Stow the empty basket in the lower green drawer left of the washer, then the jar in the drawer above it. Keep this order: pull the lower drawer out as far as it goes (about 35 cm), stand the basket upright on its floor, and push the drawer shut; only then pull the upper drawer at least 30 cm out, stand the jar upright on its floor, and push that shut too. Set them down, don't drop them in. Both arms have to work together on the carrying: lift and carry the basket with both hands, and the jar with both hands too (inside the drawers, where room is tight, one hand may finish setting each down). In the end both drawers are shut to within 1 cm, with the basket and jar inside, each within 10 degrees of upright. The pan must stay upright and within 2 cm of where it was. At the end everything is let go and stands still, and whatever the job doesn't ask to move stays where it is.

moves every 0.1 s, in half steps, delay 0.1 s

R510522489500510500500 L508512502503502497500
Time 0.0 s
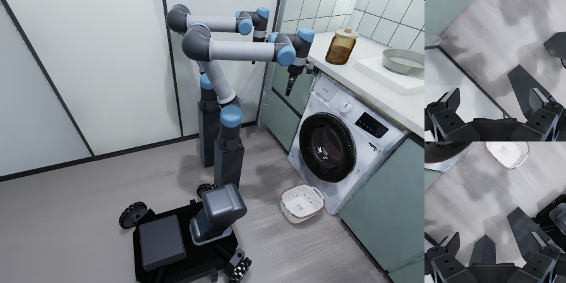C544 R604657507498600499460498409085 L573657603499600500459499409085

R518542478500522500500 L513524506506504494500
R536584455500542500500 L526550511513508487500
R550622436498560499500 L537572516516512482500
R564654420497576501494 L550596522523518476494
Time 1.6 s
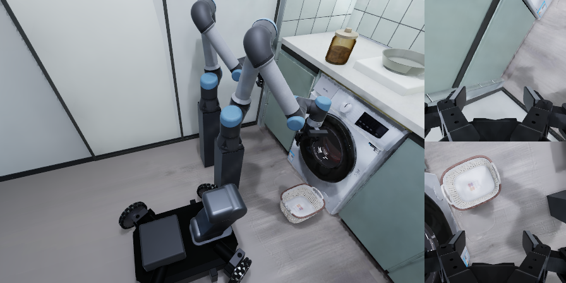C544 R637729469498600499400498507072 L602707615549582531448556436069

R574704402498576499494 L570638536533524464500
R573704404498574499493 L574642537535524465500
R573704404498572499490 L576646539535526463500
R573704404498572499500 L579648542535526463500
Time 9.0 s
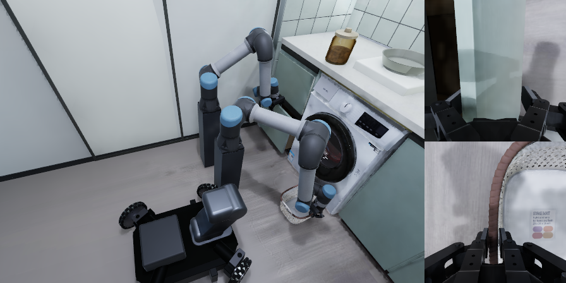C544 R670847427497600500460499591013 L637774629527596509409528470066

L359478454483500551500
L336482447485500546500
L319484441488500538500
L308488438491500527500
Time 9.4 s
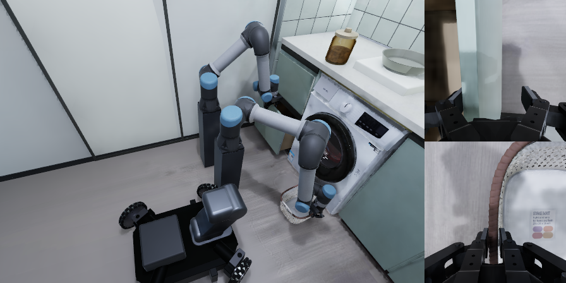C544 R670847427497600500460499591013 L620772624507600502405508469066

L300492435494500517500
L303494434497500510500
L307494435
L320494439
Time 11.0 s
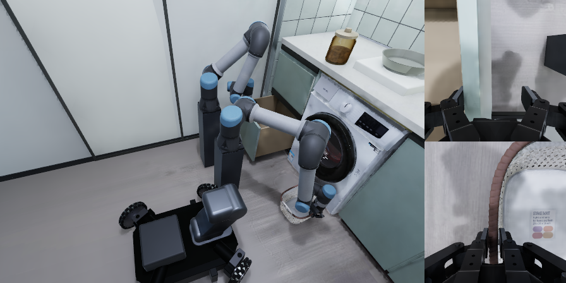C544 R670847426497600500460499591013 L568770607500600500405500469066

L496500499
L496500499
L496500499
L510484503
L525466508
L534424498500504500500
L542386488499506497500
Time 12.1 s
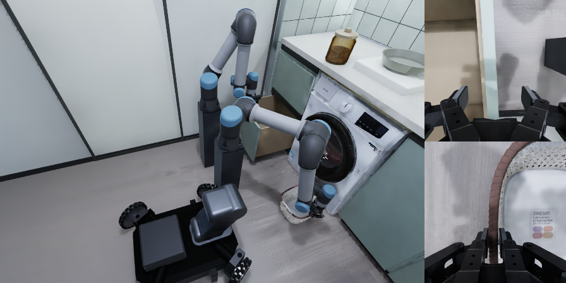C544 R670847426497600500460499591013 L576753601502600497403501477066

L616364344480556483500
L618364338481558481500
L619362335481558481500
L619362335481558481500
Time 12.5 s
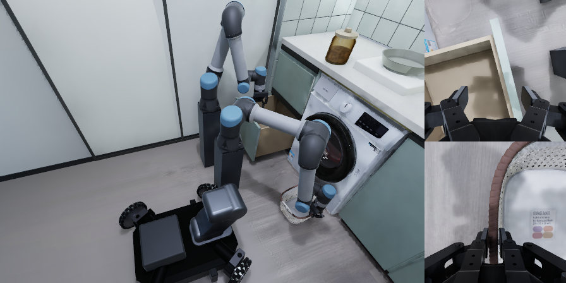C544 R670847426497600500460499591013 L590738583507599488400507500066

L618362332479558481500
L618364332479558481500
L621378327479560481500
L627390323479562481500
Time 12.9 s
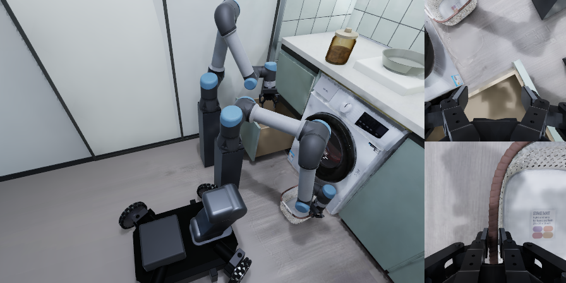C544 R670847426497600500460499591013 L605723563510597478404515522066

L630430319480564479500
L633468316482564477500
L628528325484560478500
L623576334486556479500
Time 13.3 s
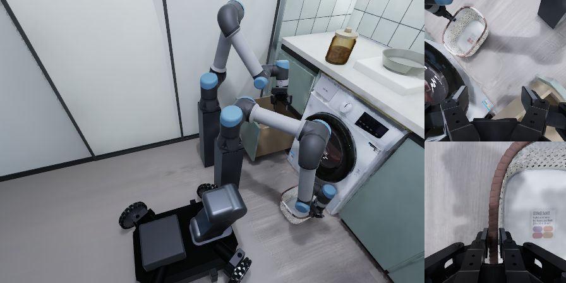C544 R670847426497600500460499591013 L620715542511594467414526545066

L611622353488548479500
L600656368490542480500
L589678382492536480500
L581692392494534481500
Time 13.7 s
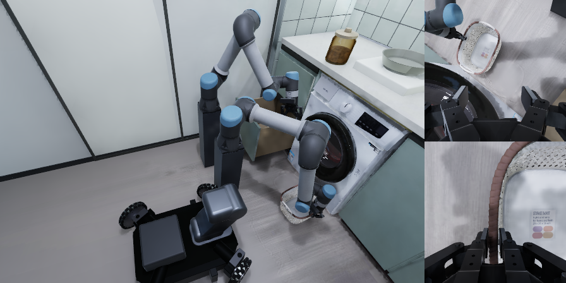C544 R670847426497600500460499591013 L634730525512591460427535559066

L578698397493532483500
L576702401495530484500
L574704402495530484500
L573704404495530484500
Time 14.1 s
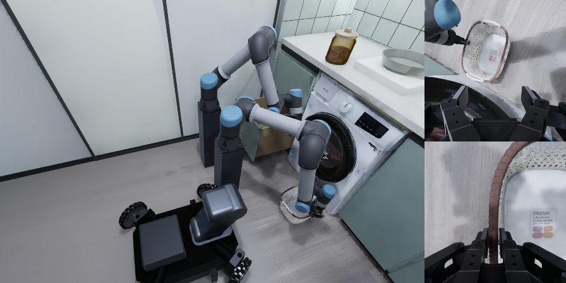C544 R670847426497600500460499591013 L644754513513589457438541567066

L573704404495530484500
L573704404495530484500
L571706405495530484500
L569708405495530484500
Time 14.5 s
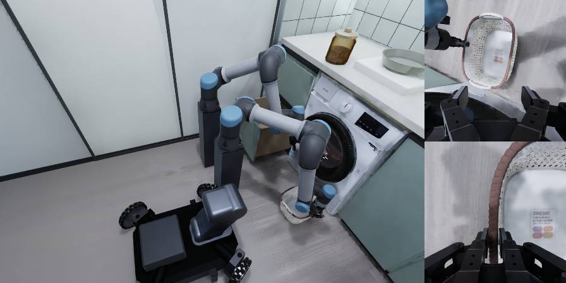C544 R670847426497600500460499591013 L653778502513587453449546573066

L556712407494528487500
L545714412492528491500
L515718421489526501492
L491720432489524507492
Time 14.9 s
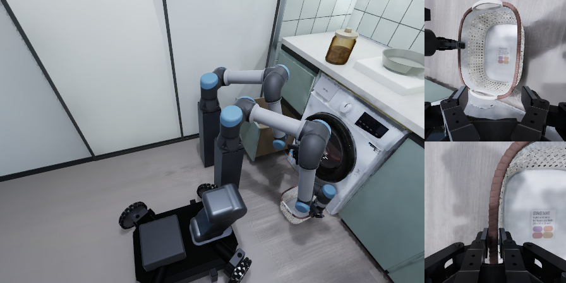C544 R670847426497600500460499591013 L660804492511586449460551577066

L457718444488522517486
L433714455490520524486
L436688452491514522484
L448662447494510517488
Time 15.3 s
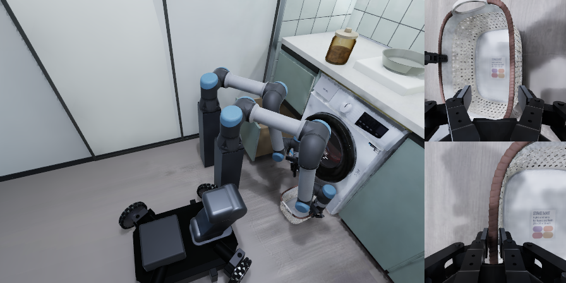C544 R670847426497600500460499591013 L655830486501584445463551578055

L463628446496506511487
L477602446498504506490
L486568460499502504460
L490540472499500502460
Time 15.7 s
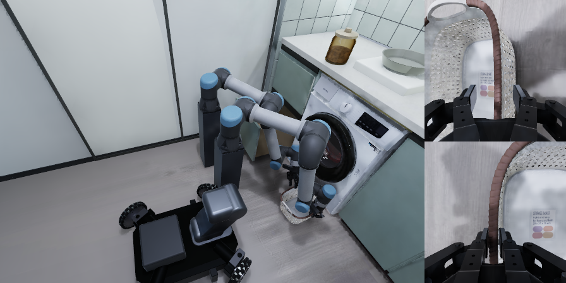C544 R670847426497600500460499591013 L651844480496583444463551578044

L493520483500500500460
L495508490500500500460
L496504494500500500466
L497502495500500500481
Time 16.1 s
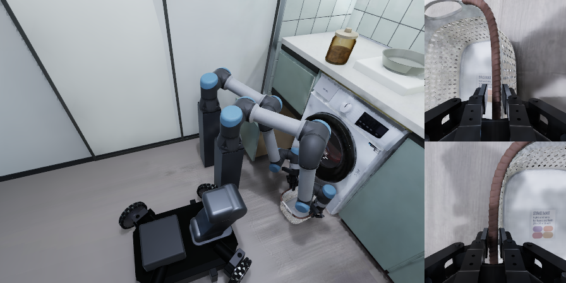C544 R670847426497600499460499591013 L651847479496582444463551577011

L499500496500500500489
L499500496500500500489
L499500496500500500489
L499500496
L499500496
L499500496
R486480498 L486478491
R475460494 L475458488
R459430491 L459428485
R449406490 L449402481
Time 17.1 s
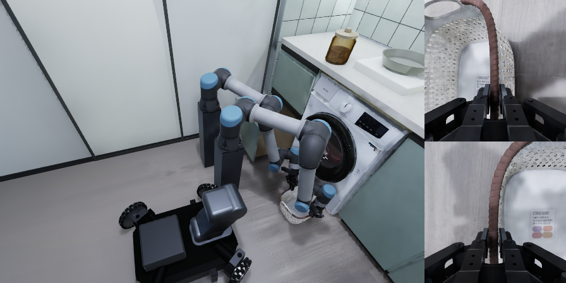C544 R668845426496600500460499591013 L648845478495583444462551577011

R444378505 L442372496
R443356521500498500490 L439350514501498498490
R445334552500496500490 L438326541501496498490
R448318576500492500490 L439310564501494498490
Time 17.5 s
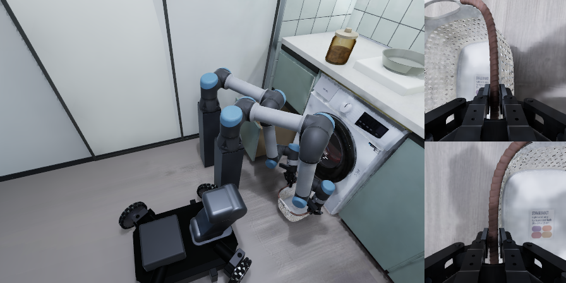C544 R661830427496600500459499591013 L641831479495583444462550577011

R452306596500490500490 L439298583499492497490
R454300609500490500490 L439292596499490497490
R453298617500490500490 L441288603499490497490
R455296620500490500490 L442286607499490497490
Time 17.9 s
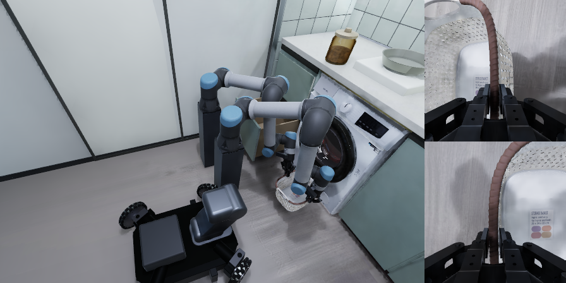C544 R656807438496600500456498590013 L633808489498583444459550576011

R454296622498490499490 L441286609500490500490
R454296624498490499490 L441286611502490501490
R452298623498490499490 L441288611508490502490
R452298623498490499490 L439288611511490506490
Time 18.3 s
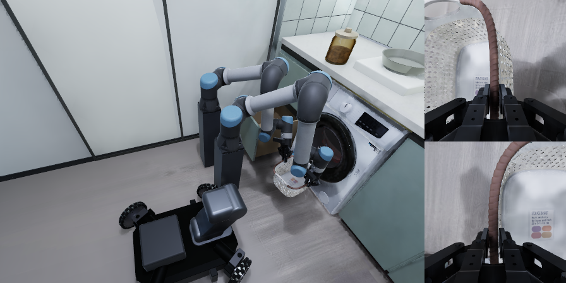C544 R651783452496600499452499588013 L626784502499583445456549575011

R450300627498488499490 L438292614514490509490
R452302629498488499490 L436294618518490510490
R452310640498486499490 L436302626521488513490
R455318652496484499490 L433310634525484514490
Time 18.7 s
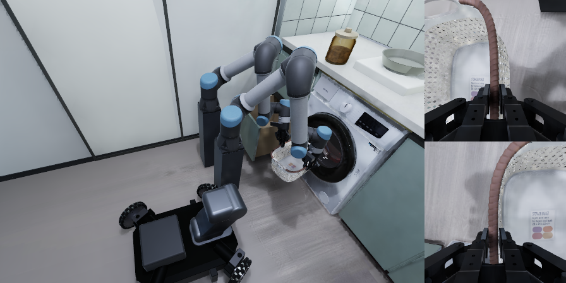C544 R646759467497600498448500586013 L619760516498587450450543576011

R458334667496480499490 L433326647526482517490
R463348679496478499490 L430340656527478519490
R468368696496474499490 L431360667529474522490
R471384707496470499490 L431378675528472524490
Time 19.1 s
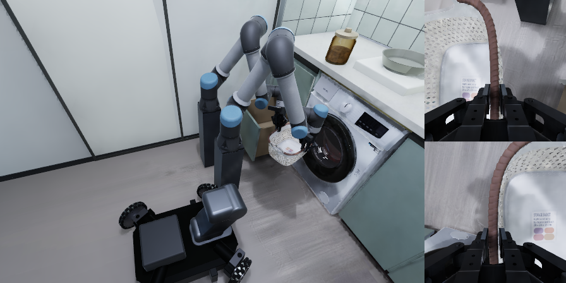C544 R642739487498600496442502581013 L611740534494591460441530575012

R478408718496468499490 L432402682527468526490
R483424726496464499490 L434420685527466526490
R490446732496462499490 L438440686527464528490
R493460735496462499490 L440456685527462528490
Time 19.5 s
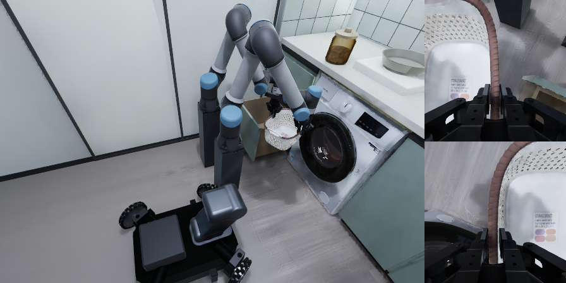C544 R640728513499600495431503572014 L603729556489595470429514569012

R496474738496460499490 L443470683525460527490
R498484739496460499490 L445478682522460528490
R499490742497460497490 L450484681519460525490
R499494742497460497490 L452488680517460525490
